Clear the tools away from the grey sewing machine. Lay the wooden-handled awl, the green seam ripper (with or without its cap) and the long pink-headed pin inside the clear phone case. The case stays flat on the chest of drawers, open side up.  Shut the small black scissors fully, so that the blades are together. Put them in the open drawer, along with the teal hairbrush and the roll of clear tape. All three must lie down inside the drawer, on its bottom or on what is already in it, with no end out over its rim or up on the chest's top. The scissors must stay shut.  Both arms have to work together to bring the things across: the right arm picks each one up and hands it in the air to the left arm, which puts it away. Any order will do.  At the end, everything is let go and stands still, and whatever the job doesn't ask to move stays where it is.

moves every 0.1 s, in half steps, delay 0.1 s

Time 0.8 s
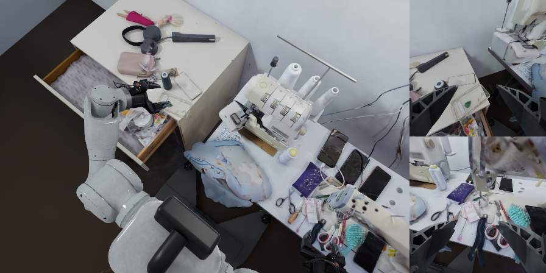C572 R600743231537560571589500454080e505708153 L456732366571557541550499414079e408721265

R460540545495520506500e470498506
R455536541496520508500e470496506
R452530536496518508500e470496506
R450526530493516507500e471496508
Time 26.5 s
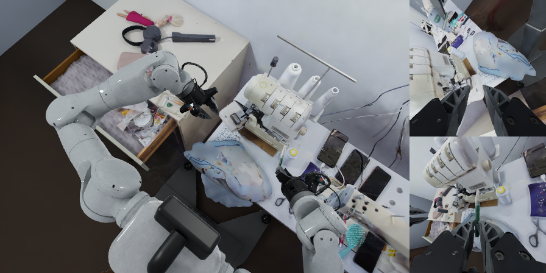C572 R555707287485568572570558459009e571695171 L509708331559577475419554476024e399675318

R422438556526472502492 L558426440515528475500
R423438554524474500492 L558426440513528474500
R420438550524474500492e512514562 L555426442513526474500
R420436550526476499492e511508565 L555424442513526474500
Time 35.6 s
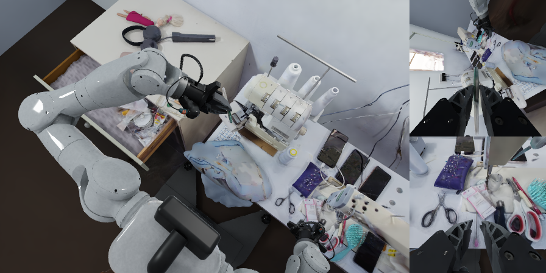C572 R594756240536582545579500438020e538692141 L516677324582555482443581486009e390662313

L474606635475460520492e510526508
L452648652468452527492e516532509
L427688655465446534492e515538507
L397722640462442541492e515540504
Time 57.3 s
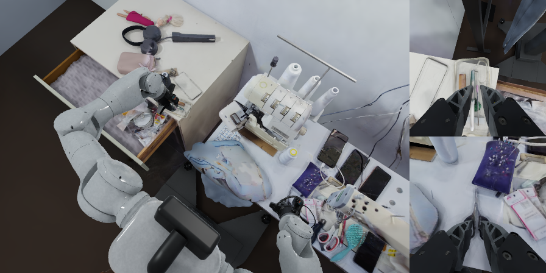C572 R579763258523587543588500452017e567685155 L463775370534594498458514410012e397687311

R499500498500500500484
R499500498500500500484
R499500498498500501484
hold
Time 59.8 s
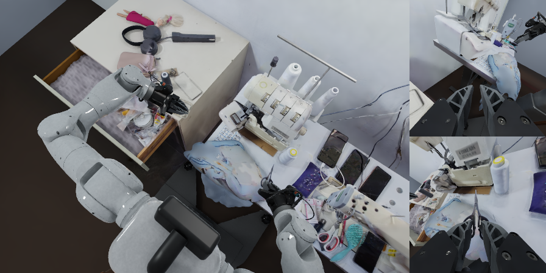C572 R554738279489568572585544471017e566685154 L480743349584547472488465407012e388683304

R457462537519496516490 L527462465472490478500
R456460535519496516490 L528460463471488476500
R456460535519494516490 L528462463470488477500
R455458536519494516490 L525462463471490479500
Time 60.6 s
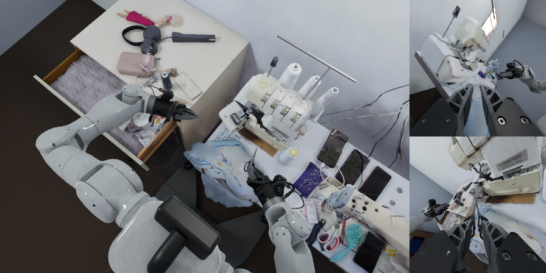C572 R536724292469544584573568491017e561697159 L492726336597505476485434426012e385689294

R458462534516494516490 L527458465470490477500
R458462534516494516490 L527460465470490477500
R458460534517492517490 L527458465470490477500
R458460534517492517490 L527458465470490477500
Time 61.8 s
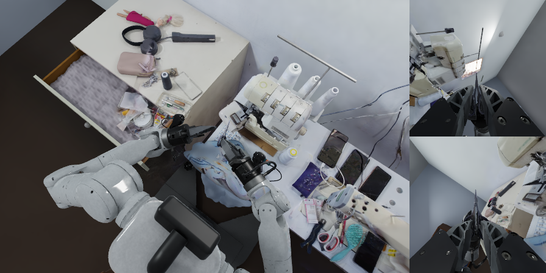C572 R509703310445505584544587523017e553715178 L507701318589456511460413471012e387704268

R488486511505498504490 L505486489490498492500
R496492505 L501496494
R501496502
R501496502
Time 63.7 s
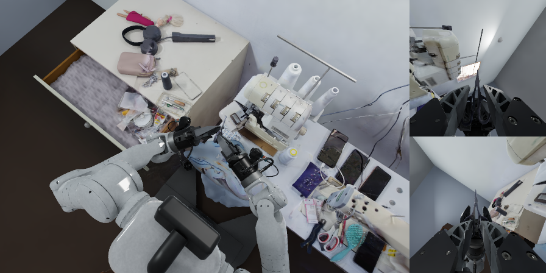C572 R508701311444503583542587525017e552717181 L512697318588454515458413474026e390708267

L510492500
L511492502
L509492503
L506494501
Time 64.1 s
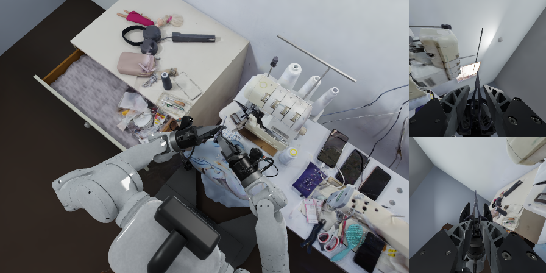C572 R508701311444503583542587525017e552717181 L514696318588454515458413474026e391709267

L502496499
hold
hold
L501498502500500500474
L500498500500500500474
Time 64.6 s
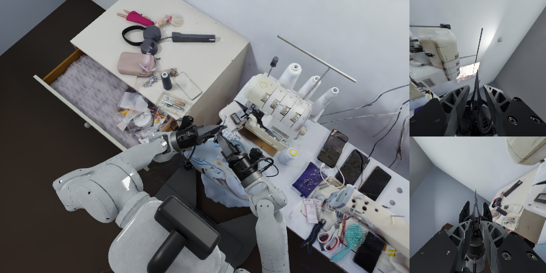C572 R508701311444503583542587525017e552717181 L514696318587454515458413474021e391709267

L500498500500500500486
L500498500500500500486
L500498500500500500486
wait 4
R500500500500500500514
R500500500500500500508
R500500500500500500506
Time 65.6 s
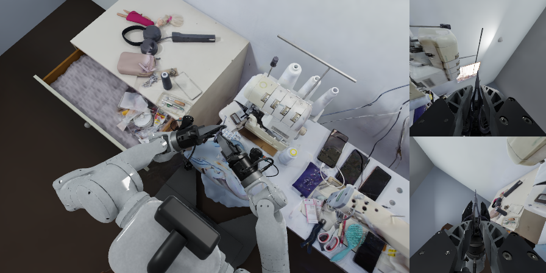C572 R508701311444502583542587526026e552717181 L514696318587454514458413474015e391709267

hold
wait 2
R509500492
R517498486
R520492479504500502500
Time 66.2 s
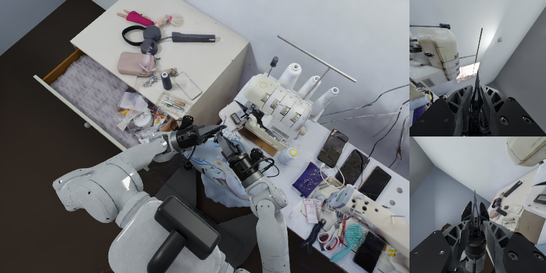C572 R509701310445502583542587526025e552716180 L514696318587454515458413474015e391709267

R517486479506500505500
R517488479507500507500
R517488479509500506500
R527470455518502509500
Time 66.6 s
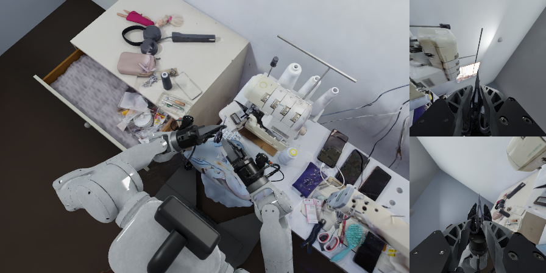C572 R512698306444495583538587531025e553713173 L514696318587454515458413474015e391709267

R539452429526504513500
R538450415526510513500
R533452411526514513500
R525450407522516511500
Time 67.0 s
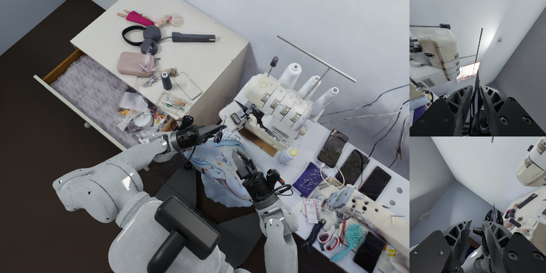C572 R520685290451471582532582548025e550705159 L514696318587454515458413474015e391709267

R524452408520518508500
R509472443511510505500
R499498481
R499502498
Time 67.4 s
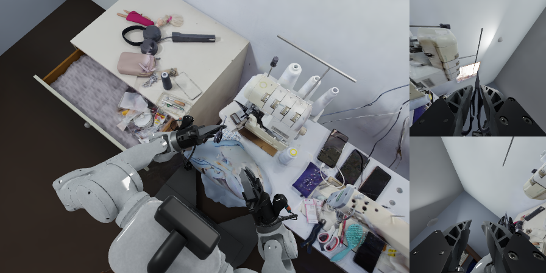C572 R523679279459462583533579552025e545697147 L514696318587454515458413474015e391709267

hold
R509516503494504495500e498496497
R542560515483514483500e492496491
R590620521466528468500e482494488
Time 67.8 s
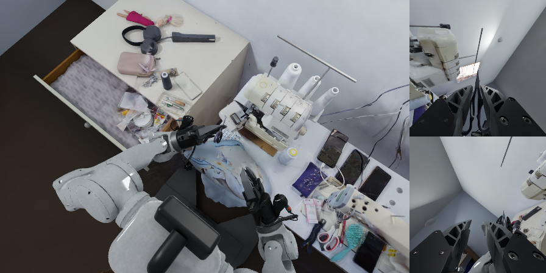C572 R526684280460469586539579547025e544696146 L514696318587454515458413474015e391709267

R652676512448544456500e472492481
R710708476435558448500e464488476
R762720421424566443500e460484474
R667630433453542467500e474490484
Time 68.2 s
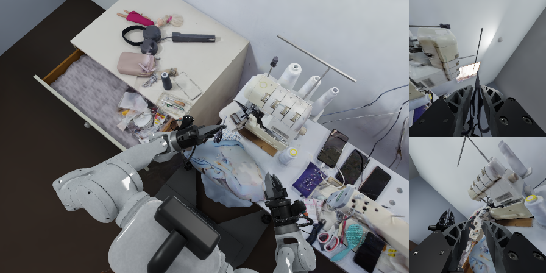C572 R565724276494521598575566490025e539694143 L514696318587454515458413474015e391709267

R677614390452544470500e474488484
R732636315432560457500e465482478
R672594351451546471500e474486484
R643560338454540476500e476486487
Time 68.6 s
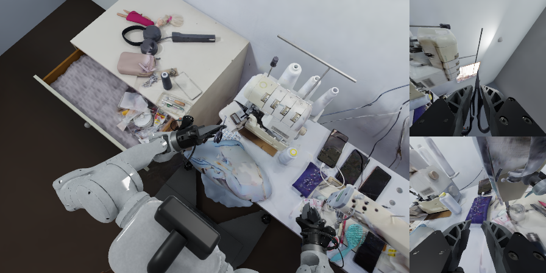C572 R602746249532551580576536446025e533692139 L514696318587454515458413474015e391709267

R662554288443548471500e474484487
R655538271446550472500e473482485
R584516351469530483500e482488491
R531506440488512494500e492494496
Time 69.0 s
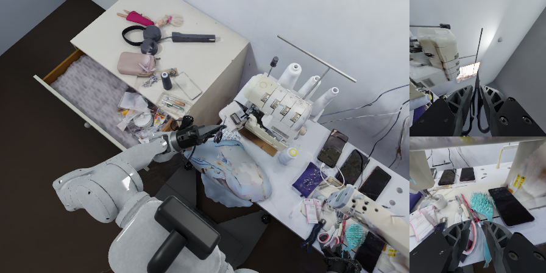C572 R626753216559563550562504422025e529689137 L514696318587454515458413474015e391709267

R506502484
hold
hold
hold
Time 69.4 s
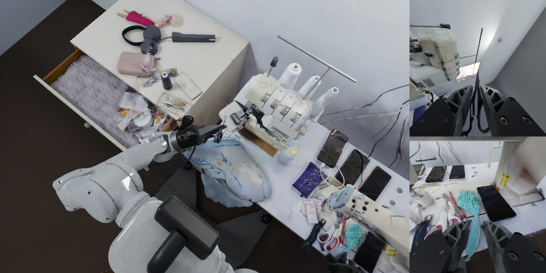C572 R629753211562564546560500420025e529689137 L514696318587454515458413474015e391708268

hold
L495494506503500501490
L488490511507498503490
L475480520513496508490
L465470527517494510490
L454460539525492515490
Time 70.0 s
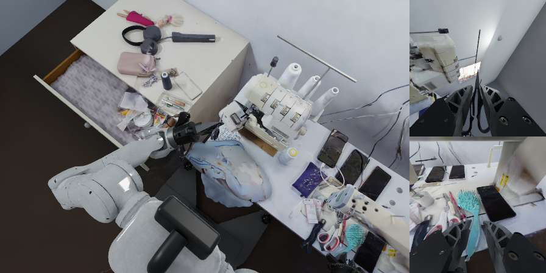C572 R629753211562564546560500420025e529689137 L510692322589457513463413466015e387704269

L446456545528490519490
L444452546526490523490
L446454545524490525490
L448456544525492526490
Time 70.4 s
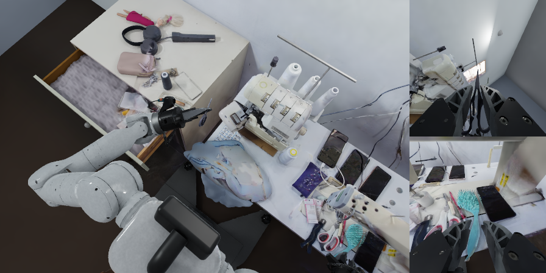C572 R629753211562564546560500420025e529689137 L500685330594467513477416451015e380695270

L449458543524494527490
L451458541522494528490
L452460540523494530490
L472474522514496517490
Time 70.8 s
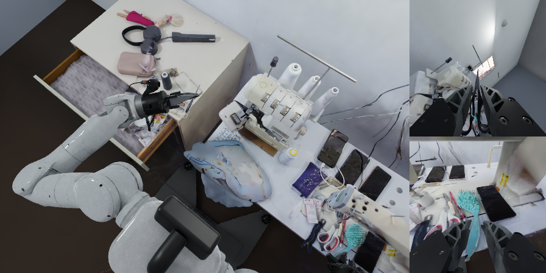C572 R629753211562564546560500420025e529689137 L489677339598487512498423436015e376688269

L490488510505498504490
hold
hold
hold
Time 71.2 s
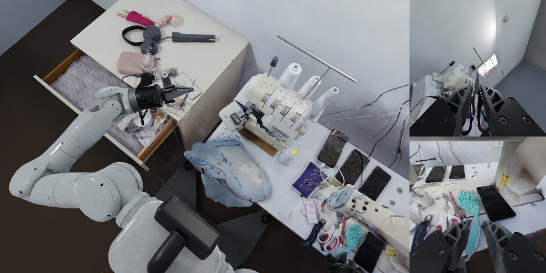C572 R629753211562564546560500420025e529689137 L488675340598488513500425434015e375687269

L497506509499496503490e502502499
L482524541504488509490e504510499
L460546586507474517490e509520503
L433568632507460524490e515528504
L400588662507452531490e520536508
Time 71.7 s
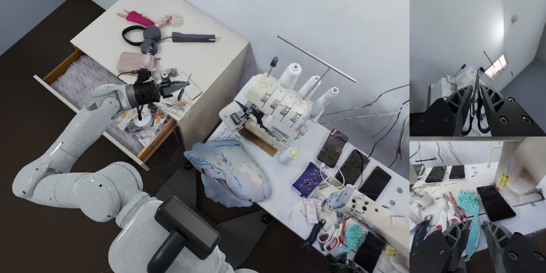C572 R629753211562564546560500420025e529689137 L481684356596500529520428433015e377690270

L366606683505442535490e528544512
L330620691502434538490e532548514
L299636681494430541490e538550520
L276648658487428541490e543550524
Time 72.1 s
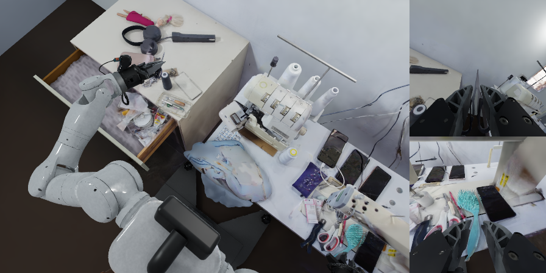C572 R629753211562564546560500420025e529689137 L453706389575521563561440448015e382697272

L266660626481428540490e547550529
L269670585476430539490e551546531
L287674543469436536490e553542534
L312672506464442532490e552536537
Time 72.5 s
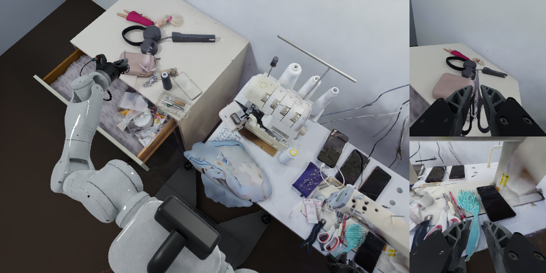C572 R629753211562564546560500420025e529689137 L405740411525549584592462495015e391706277

L344662479464450530490e552530537
L381646461465460527490e548524535
L414626453467468523490e544518532
L441598453471476518490e537514528
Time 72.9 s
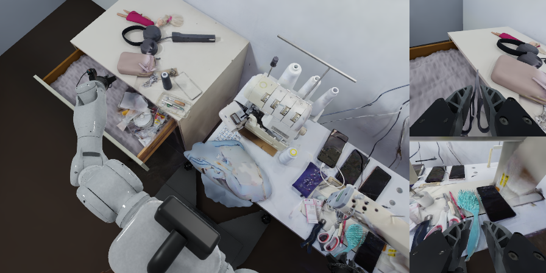C572 R629753211562564546560500420025e529689137 L372774405481571568593490536015e401712284

L464570462477484513490e529510521
L482540478487492506490e516504513
L497516492e506502505
L502504499
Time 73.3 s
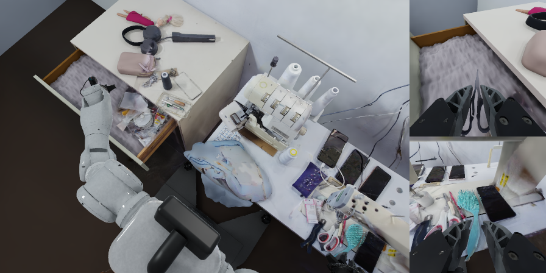C572 R629753211562564546560500420025e529689137 L367783400472576558590500543015e405714287

hold
hold
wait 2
R503508505 L501512502
R506514508500504500500 L501524504
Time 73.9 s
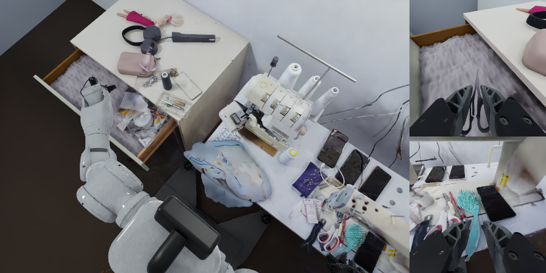C572 R629754211562564546559500420025e529689137 L367785400472577558590500543015e406714288

R507518510 L502528503
R505514511500504500500 L502524503
R507512507 L503522505
R507512510 L502520506
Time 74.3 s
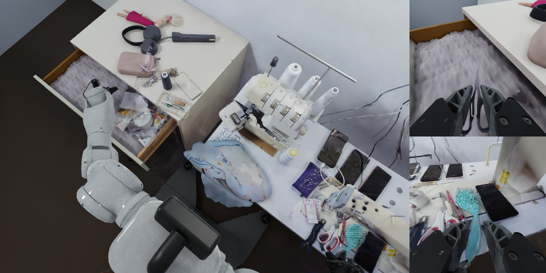C572 R630757212563564544557500418025e530691138 L368790400472577558590500543015e407713290

R506510508500502500500 L501516504
R505508507 L499514503
R503508505 L501512504
R504510502 L501512504
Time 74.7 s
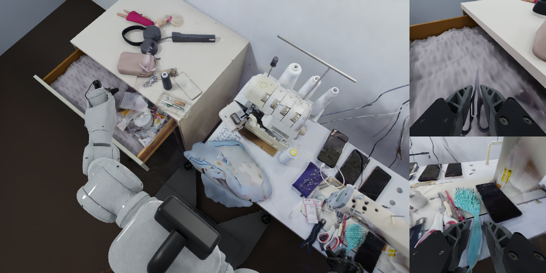C572 R631758213564564543556501417025e531692139 L368793401472577558590500543015e408713293

R503508505 L502510503
R503506505 L501510502
R502506503 L501508504
R504506502 L501508504
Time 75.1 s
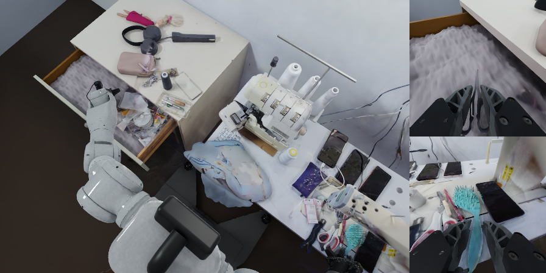C572 R631760214564564543556501417025e531693140 L368796401472577558590500543015e409712294

R504504502 L501506504
R502504503 L501506502
R502504503 L499506503
R502506503 L499506503
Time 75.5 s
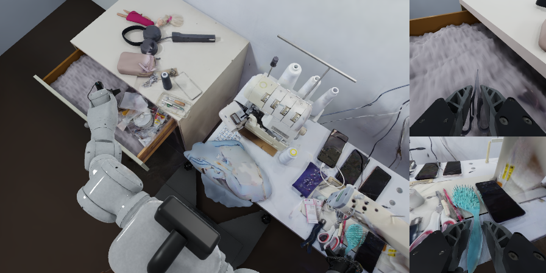C572 R631761214564564543556501417025e532693140 L369797401472577558590500543015e409712296

R505504504 L499506503
R502504503 L499506503
R502504503 L501506504
R502506503 L501506504
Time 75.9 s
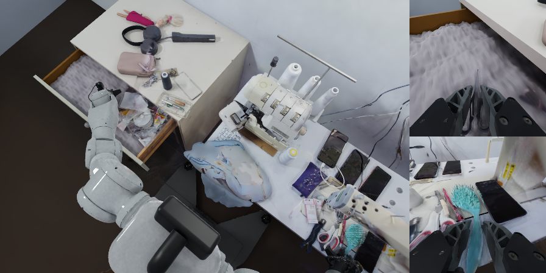C572 R632761214564564543556501417025e532694140 L369799401472577558590500543015e410711298

R502506503 L502506503
R502502503 L501504502
hold
hold
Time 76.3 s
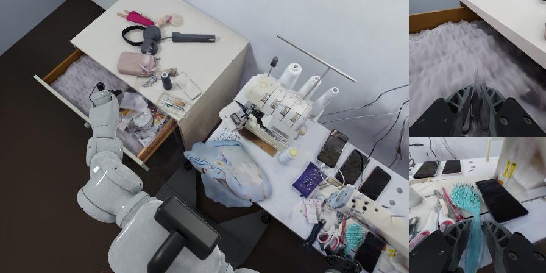C572 R632762214564564543556501417025e533694141 L369800402472577558590500543015e411711299

L497498502
hold
hold
hold
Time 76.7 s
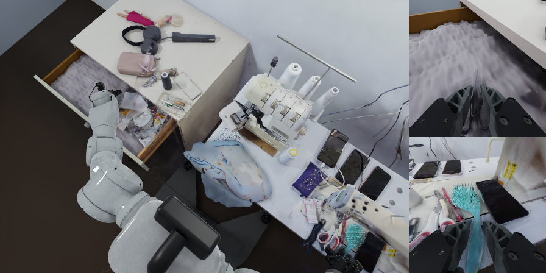C572 R632762215564564543556500417025e533694141 L369800402472577558590500543015e410710299

R500502500498500501475 L500500500500500500514
R500502500498500501475 L500500500500500500512
R500500500500500500485 L500500500500500500510
R500500500500500500485
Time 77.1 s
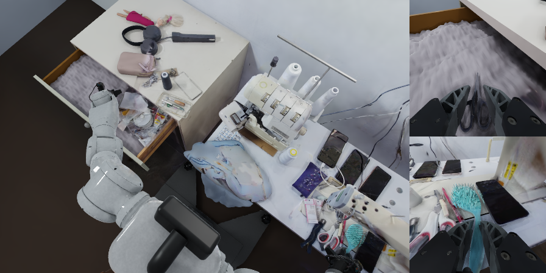C572 R632762215563564543556500417016e533694141 L369800402472577558590500543026e410710299

R499502498500500500485
hold
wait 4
R495490496 L500490500500500500540
R491480494 L500480500500500500540
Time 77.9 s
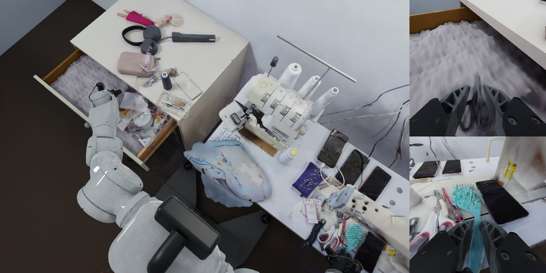C572 R632762214564564543556500417016e533694140 L369799402472577558590500543033e410711298

R480466485 L490468490503502498540
R470458477501502497490 L481464476505504494520
R459458480503510483490 L475464464508506494508
R451462485502518472490 L480466460511506495500
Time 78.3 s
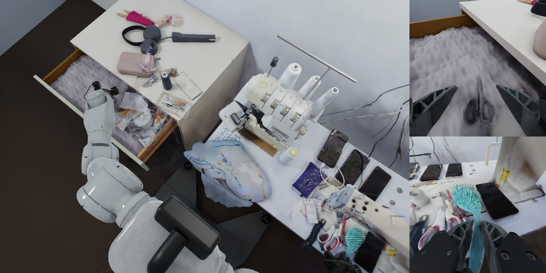C572 R628755211566562542555498416016e526691138 L367793400476576561591496541078e406713290

R439466493504520471490 L487466450511510495500
R437462497507518471490 L493462444512512496500
R437458497507518471490 L498458433515514497500
R436456498507520471490 L508454427517514496500
